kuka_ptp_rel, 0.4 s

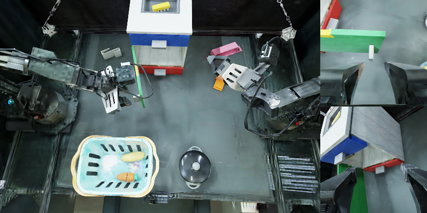R joints 21 -22 40 -69 78 155, 92 -160 261, 82 41 -41, 2 -73 -69, 64. L joints -4 -20 39 14 39 -27, 9 126 160, 11 -52 -85, -97 -25 3, 34. Camera -244 3 777, 34 2 -94, 3 -100 -1

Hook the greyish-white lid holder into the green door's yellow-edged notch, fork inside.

R: GRIP(63.7)
L: PTP_REL {A1 4.06, A2 -6.03, A3 -0.33, A4 -5.94, A5 8.81, A6 7.77}
L: GRIP(41.7)
